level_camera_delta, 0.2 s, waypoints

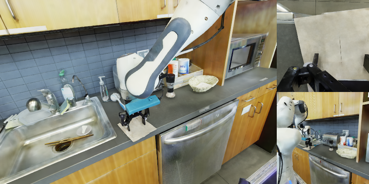R -58 434 521, 0 100 -2, -90 -1 -44, 78. Camera 439, -5 43 90, 99 11 0

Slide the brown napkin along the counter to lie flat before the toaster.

R565504532501501500501
